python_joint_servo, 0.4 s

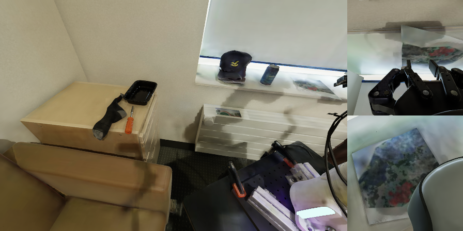R joints -56 62 -22 -69 81 145 -92, 798 321 116, 38 52 -76, -82 58 -1, 45. Camera -414 72 489, 33 66 -67, 91 -41 4
arm.servo_j([-0.977, 1.085, -0.390, -1.213, 1.418, 2.526, -1.599])
arm.gripper.move(0.045)

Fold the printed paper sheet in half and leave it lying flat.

arm.servo_j([-0.994, 1.098, -0.375, -1.179, 1.434, 2.522, -1.608])
arm.gripper.move(0.044)
